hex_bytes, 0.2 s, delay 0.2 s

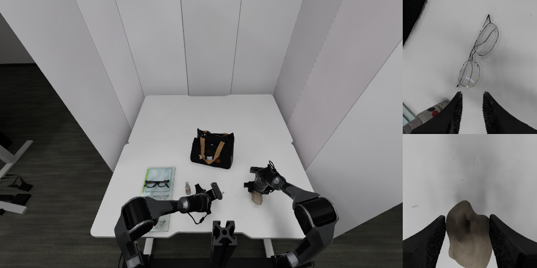R 268 895 434, 3 99 14, 99 -1 -16, 51. L -3 887 400, 6 87 49, 40 43 -81, 24. Camera 973, -1 72 69, 100 2 0

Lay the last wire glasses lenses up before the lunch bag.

8008008008008008009867C580D80C7318BA6B9C32
